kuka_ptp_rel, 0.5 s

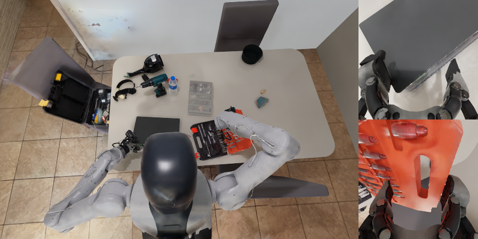R joints 59 -52 -78 -116 16 47 61, 344 -442 157, 2 -60 -80, 12 -79 60, 84. L joints 125 -28 -97 -129 45 -13 -21, 313 219 87, 56 -56 -62, -70 -71 0, 91. Camera 55 -39 1241, 32 -1 -95, -5 -100 -1

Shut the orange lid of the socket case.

R: PTP_REL {A1 -2.17, A2 -9.27, A3 3.97, A4 -0.55, A5 4.84, A6 7.16, A7 3.34}
R: GRIP(80.0)
L: PTP_REL {A1 4.40, A2 -0.08, A3 -10.04, A4 -4.20, A5 -7.06, A6 -0.77, A7 -5.33}
L: GRIP(90.1)
